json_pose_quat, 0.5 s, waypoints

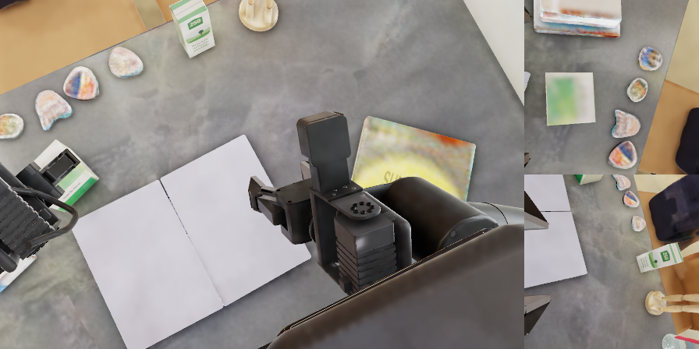R 279 -28 223, 60 12 -79, -9 -97 -22, 65. L 419 290 173, 36 13 -93, 33 -94 0, 107. Camera 178 47 919, 17 -8 -98, -42 -91 0
{"right": {"position": [0.279, -0.028, 0.223], "rotation": [0.088, -0.944, 0.079, -0.308], "gripper": 0.065}, "left": {"position": [0.419, 0.290, 0.173], "rotation": [0.034, -0.967, -0.166, -0.191], "gripper": 0.107}}

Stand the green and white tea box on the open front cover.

{"right": {"rotation": [0.088, -0.944, 0.080, -0.307], "gripper": 0.066}, "left": {"position": [0.446, 0.281, 0.160], "rotation": [0.032, -0.967, -0.184, -0.174]}}
